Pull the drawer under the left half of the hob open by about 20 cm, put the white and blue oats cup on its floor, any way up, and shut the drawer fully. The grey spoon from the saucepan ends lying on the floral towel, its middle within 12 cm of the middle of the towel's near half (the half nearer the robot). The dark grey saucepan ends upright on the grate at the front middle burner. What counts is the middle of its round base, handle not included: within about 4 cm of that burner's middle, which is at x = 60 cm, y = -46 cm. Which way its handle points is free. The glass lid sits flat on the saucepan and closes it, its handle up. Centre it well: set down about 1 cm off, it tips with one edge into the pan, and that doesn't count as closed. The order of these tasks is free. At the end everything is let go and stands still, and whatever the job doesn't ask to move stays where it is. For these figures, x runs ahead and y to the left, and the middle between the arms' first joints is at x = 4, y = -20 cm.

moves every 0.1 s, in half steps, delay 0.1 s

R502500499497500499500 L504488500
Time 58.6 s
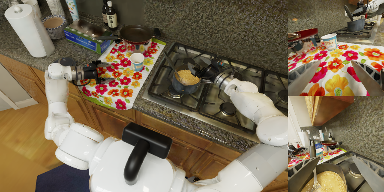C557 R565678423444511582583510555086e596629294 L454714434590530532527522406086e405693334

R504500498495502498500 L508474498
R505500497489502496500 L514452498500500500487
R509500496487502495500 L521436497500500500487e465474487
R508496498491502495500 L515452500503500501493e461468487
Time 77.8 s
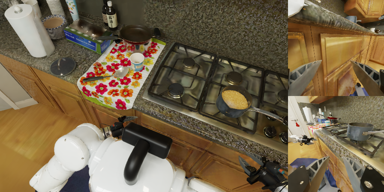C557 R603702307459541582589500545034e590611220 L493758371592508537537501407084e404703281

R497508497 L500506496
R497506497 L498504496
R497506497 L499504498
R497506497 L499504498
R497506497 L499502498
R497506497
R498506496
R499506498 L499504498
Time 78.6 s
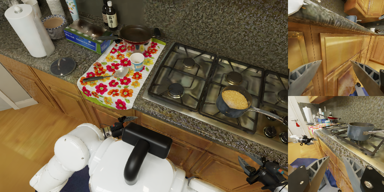C557 R603703307459541582589500545034e590611220 L493758371592509537537501407084e404703282

R499504498 L499504498
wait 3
L507502510
L513500523
L516498526
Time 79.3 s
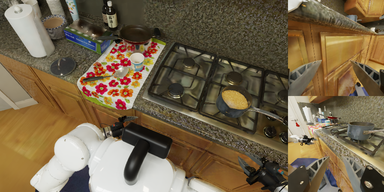C557 R603703307459541581589500545034e590611220 L495759373593509537537500407084e405704283

L516502521
L517502512
L516500506
L513500500
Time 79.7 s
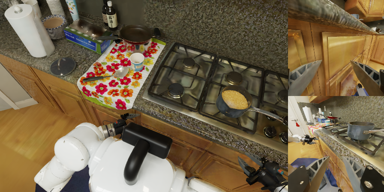C557 R603703307459541581589500545034e590611220 L498759375593509537537501407084e406705285

L512500497
L513500494
L515498491
L516498486
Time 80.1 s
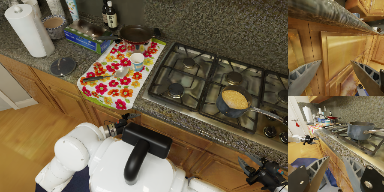C557 R603703307459541581589500545034e590611220 L499759376592509538538501408085e407706284

L518498483
L512498474
L508498465
L502498457499506498500
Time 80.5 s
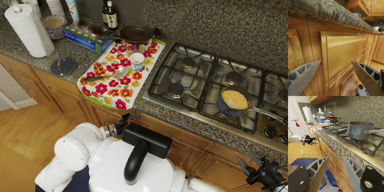C557 R603703307459541581589500545034e590611220 L498759374591509539539501408086e407705282

L501498453499506498500
L500498452499506498500
L499498450499506498500
L492498468499506498500
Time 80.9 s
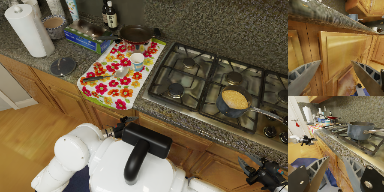C557 R603703307459541581589501545034e590611220 L495759368592509539539500408086e405703280

L485498487
L496500511
L508500532
L522498519
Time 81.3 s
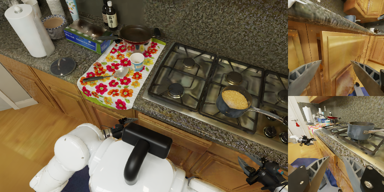C557 R603703307459541581589501545034e590611220 L495759370593508537537500407085e405703280

L529500495
L516500477
L495498471
L478500448e496482458
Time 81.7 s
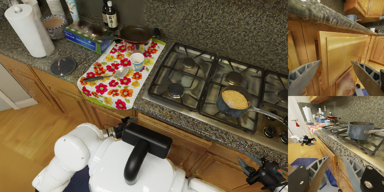C557 R603703307459541581589501545034e590611220 L498759368593508537537500407085e406703279

L472502434e496476449
L479504446
L479504446
L475502437
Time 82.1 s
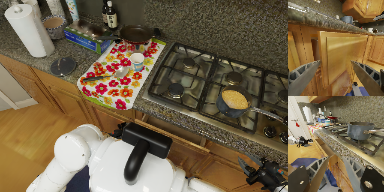C557 R603703307459541581589501545034e590611220 L492758356592508537537501407085e404698271

L475504437
L474504435
L473502431
L474504435
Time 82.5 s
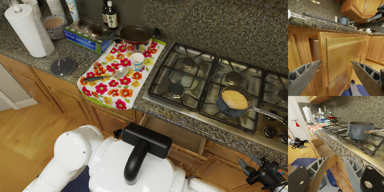C557 R603703307459541581589501545034e590611220 L487758346592508537537501407085e403694265

L481504445
L484504452e512486468
L485504458e514488469
L489504466
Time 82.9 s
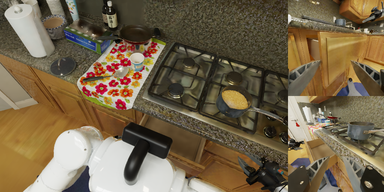C557 R603703307459541581589501545034e590611220 L483758338592508537537501407085e403690260

L492504468
L495504476
L494504478
L494504478e518498481
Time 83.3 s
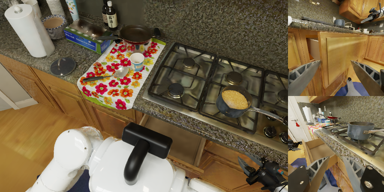C557 R603703307459541581589501545034e590611220 L481758334592508538538501407085e405688257

L494504477e520500477
L494504478
L494504478
L499504483
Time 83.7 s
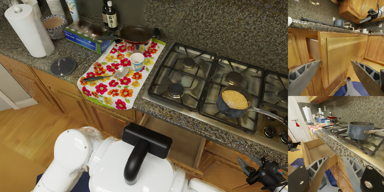C557 R603703307459541581589501545034e590611220 L480758331592508537537501407085e407688255

L501504488
L500504491
L500504491
L500504491
L500504491
L500504491
L500504491
L500504491
L500504491
L501504493
L501502493
L501502493
L501502493
L502502495
L502502495
L502502495
L502502495
L502502495
L502502495
L491500504
L481498516
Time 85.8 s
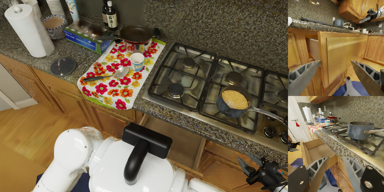C557 R603703307459541581589501545034e590611220 L479758331593508537537500407085e406687255

L461478536
L449456557e480488509
L445428558e477472502
L449408557
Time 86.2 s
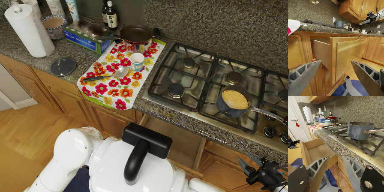C557 R603703307459541581589501545034e590611220 L471751337593509536536499407085e401684257

L462404560503498505500
L472406568500498509500
L487406577499496512500
L498410580498496514500
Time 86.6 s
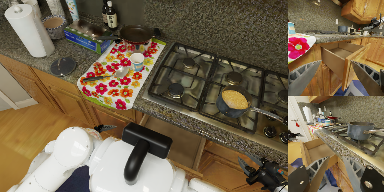C557 R603703307459541581589501545034e590611220 L465731351591517537538498407085e393673259

L506408583499498516500
L506410585499498516500
L507412587499498516500
L508416589499498516500
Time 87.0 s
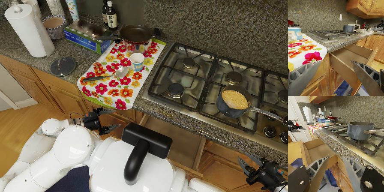C557 R603703307459541581589501545034e590611220 L466716368588531537540497408085e387667266

L510422592499496516500
L510428597497496517500
L510440588498496514492e465480587
L510450579501496511492e473480581
